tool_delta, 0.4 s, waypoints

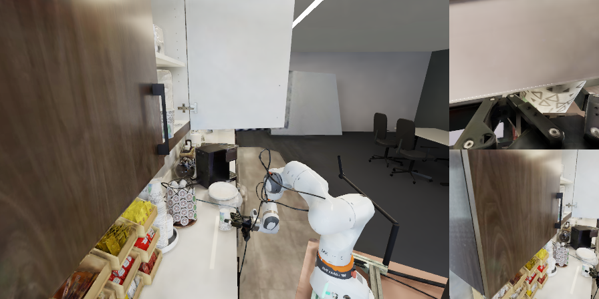R 1 808 1177, -97 -26 -3, 7 -13 -99, 73. Camera 879, 0 29 96, 100 0 0

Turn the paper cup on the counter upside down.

R505490499500497485500
